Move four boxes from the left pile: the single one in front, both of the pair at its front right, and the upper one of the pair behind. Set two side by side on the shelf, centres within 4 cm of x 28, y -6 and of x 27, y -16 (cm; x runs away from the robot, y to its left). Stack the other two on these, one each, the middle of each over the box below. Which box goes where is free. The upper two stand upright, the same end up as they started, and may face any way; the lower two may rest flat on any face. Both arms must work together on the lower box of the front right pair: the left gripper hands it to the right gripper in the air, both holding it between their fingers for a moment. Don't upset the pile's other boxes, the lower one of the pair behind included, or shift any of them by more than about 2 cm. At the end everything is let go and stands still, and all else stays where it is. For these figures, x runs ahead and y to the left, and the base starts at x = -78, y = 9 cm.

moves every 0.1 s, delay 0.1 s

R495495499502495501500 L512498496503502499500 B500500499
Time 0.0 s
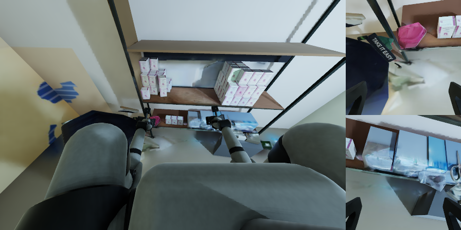C546 R586653388513562577598478501090e578604267 L449657385489565576598520497089e459606265

R491489498504490501500 L523496491505504499500
R489487496505487502500 L534497486506506498500
R489490494504487503500 L533500483506506498500
R489491494504488502500 L527498485506506498500
R488489495504487502500 L528497486506506498500
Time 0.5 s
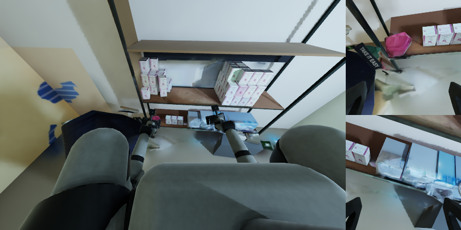C546 R581647386497556583596480517090e582604262 L464654380499557582598516490089e460608258

R487489495504486503500 L530496486506506497500e509507478
R488489495504487503500 L534496485506506497500e510507478
R489489495504487504500 L535497484506507496500
R489488495504487504500 L536496485506508496500
R491487496503487504500 L532496486506507496500
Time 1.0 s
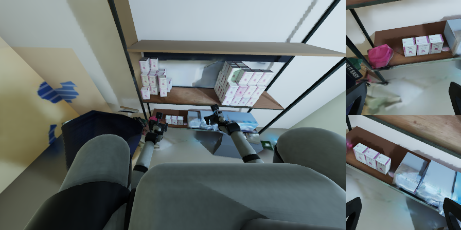C546 R574641384475549583591483537090e589602258 L481650374511547587598511482089e463611249

R489487495503487504500 L533497485506507496500
R489486496503487504500 L535497484506508496500
R489486495503487504500 L535496485506508496500
R489486496503487505500 L534496485505508496500
R490485496503487505500 L534495485505508495500
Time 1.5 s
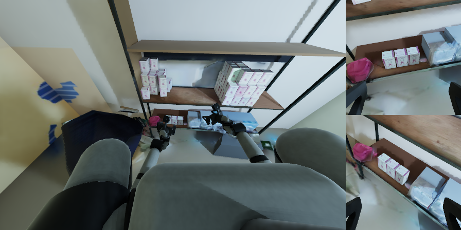C546 R567635382453542578582488556090e593600257 L498647367525537589596505471089e465611243

R490486496503487505500 L534495485506508495500
R490486496502486505500 L534496485505508495500
R489482497502484505500 L535496485505509495500
R493483499503488504500 L526499488503507497500
R492482499503487505500 L512503493501503499500
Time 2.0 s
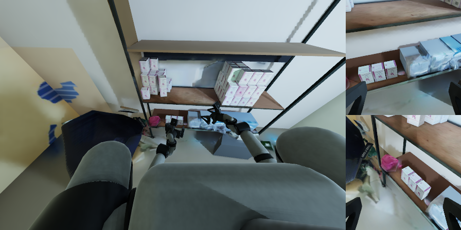C546 R560628379432534565567492574090e596598258 L514643361539526588592499460089e466612240

R488483496501484507500 L502503497
R493486499501489504500 L500503498
R493485500501490503500 L500502498
R491487497500488504500 L500502498
R491487497501489505500 L500502498
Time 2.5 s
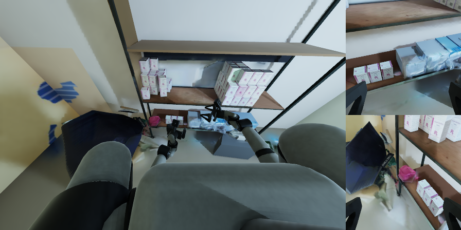C546 R555623377417528549550497587090e597595263 L515644361539526588591499460089e466612239

R495487500502492503500 L500502498
R495490499501493503500 L500502498
R494491499500494503500
R494490500500494503500
R494491500500494503500
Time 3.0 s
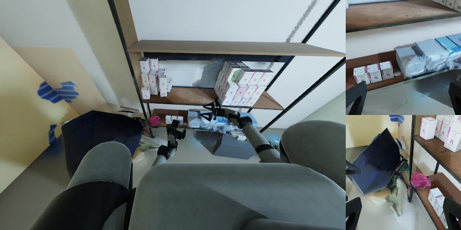C546 R552619376411524539540499592090e598593266 L515644361540526588591499459089e466612239

R495490500501494503500
R496491500501495503500
R498494500501497502500
R499496501
R499496501
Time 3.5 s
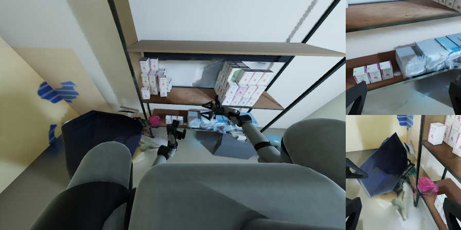C546 R551617375408521534535500594090e597593269 L515644361540526588591499459089e467612239

R499497501
R500496501
R500496501
R500497501
R500497501
R500496501
R500496501
R500496500
R500496500
R500497501
R500497501
R500496500
R500496500
R500497501
R500497501
R500497500
R500496500
R500496501
R500497501
R500497500
R500496501
R500497501
R500496501 B505499502
R500496500 B510497504
R500496500 B515496506
R500497501 B518495506
R500497501 B519495508
R500496500 B519495508
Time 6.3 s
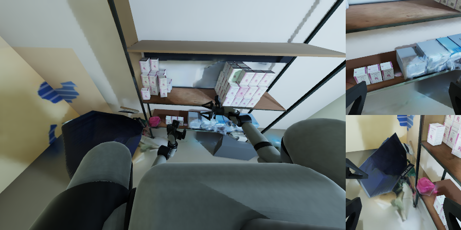C546 R548615377408521534535500594090e595590270 L513641362540526588591499459089e464609240

R500497500 B519495508
R500497500 B519494508
R500497501 B519494508
R500497500 B519494508
R500497500 B519494508
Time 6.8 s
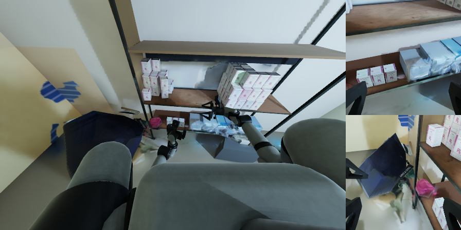C546 R548617377408521533534500594090e596592270 L513643362539526588592499460089e466611240

R500497501 B519494507
R500497501 B519494508
R500497500 B519495508
R500497500 B519495508
R500497501 B519495507
